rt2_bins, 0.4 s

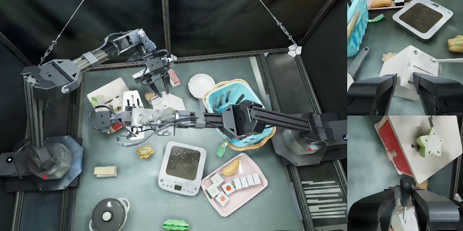R 119 143 149, 43 20 -88, 89 1 45, 14. L 197 36 137, -66 -30 -69, -39 92 -2, 22. Camera -202 22 878, 38 -2 -93, -9 -100 -2

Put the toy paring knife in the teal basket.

0 128 127 130 128 128 128 255 128 128 128 128 128 128 173
